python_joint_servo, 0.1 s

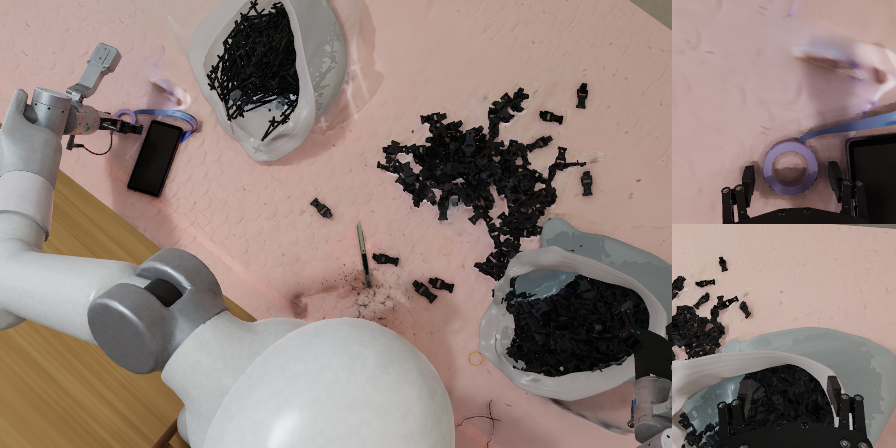R joints -5 12 25 -116 -15 55 53, 461 -317 238, 77 24 -59, 27 -96 -3, 71. L joints 41 52 -30 -62 -40 36 -31, 140 691 20, 32 12 -94, 36 -93 1, 70. Camera 110 56 1194, 14 12 -98, 66 -75 0
right.servo_j([-0.091, 0.218, 0.436, -2.032, -0.254, 0.965, 0.926])
right.gripper.move(0.071)
left.servo_j([0.717, 0.907, -0.520, -1.090, -0.691, 0.625, -0.536])
left.gripper.move(0.070)

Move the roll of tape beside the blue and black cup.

left.servo_j([0.694, 0.909, -0.499, -1.072, -0.686, 0.615, -0.534])
left.gripper.move(0.067)
